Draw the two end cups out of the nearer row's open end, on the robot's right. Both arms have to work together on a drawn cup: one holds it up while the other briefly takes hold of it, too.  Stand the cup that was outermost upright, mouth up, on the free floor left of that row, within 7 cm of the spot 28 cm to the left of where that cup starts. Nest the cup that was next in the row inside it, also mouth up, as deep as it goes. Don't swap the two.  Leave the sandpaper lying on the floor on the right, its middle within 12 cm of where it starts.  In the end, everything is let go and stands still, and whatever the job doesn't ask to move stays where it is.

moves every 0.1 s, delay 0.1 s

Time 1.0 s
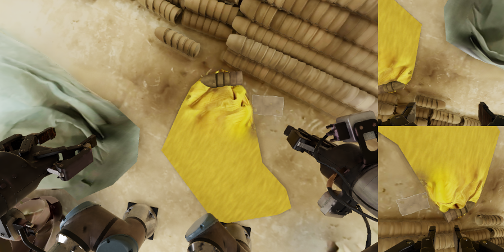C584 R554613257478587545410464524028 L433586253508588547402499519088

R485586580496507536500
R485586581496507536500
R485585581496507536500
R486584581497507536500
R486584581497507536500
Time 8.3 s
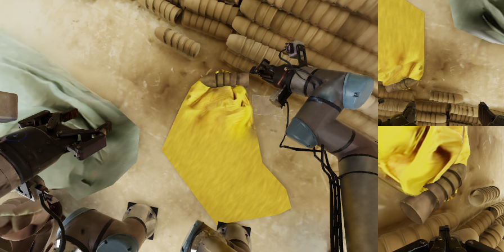C584 R545658312451573548435433536006 L438595263524585548407505537088

R542471466527475489540 L556538524495515514500
R552464458534468487540 L569547529494519517500
R559459452540463484540 L579553532493522519500
R564456448544460483540 L584557534492524521500
R565455447545459483539 L587559535492525522500
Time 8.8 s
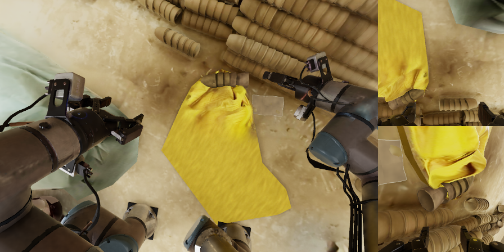C584 R557650302445565552423436499054 L454606271518590540414495551088

R553463457537467486526 L567545526494519517500
R556460455540465485512 L568546526493520517500
R545467464532472488508 L548533518495514512500
R549464460535470487500 L555538522494516514500
R554461456538467486500 L562543525494518516500
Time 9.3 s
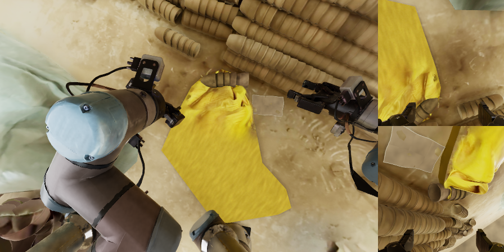C584 R573641289435554554424455453087 L475620279509595531429484569088

R555461455537467486500 L572550530493521519500
R554462455536467486500 L580555533492524521500
R546467461531472488500 L585559534491525522500
R538473468525478490500 L587560535491526523500
R525481478517485494500 L588561535491526523500
